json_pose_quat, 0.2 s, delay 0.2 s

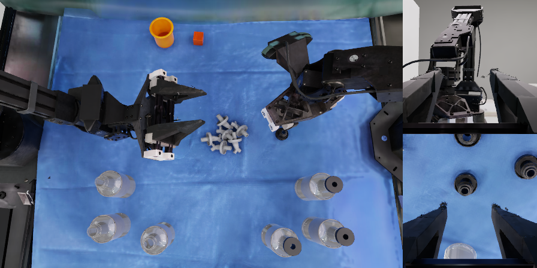R 40 -166 91, -2 3 -100, 42 -90 -4, 39. L 6 28 253, 0 -85 53, -100 1 1, 42. Camera -142 5 680, 24 4 -97, 1 -100 -4
{"right": {"position": [0.040, -0.166, 0.091], "rotation": [0.018, -0.976, -0.217, 0.006], "gripper": 0.039}, "left": {"position": [0.006, 0.028, 0.253], "rotation": [0.622, 0.344, -0.342, 0.615], "gripper": 0.042}}

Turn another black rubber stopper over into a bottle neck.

{"right": {"position": [0.068, -0.148, 0.075], "rotation": [0.012, -0.996, -0.087, 0.000], "gripper": 0.038}, "left": {"gripper": 0.043}}
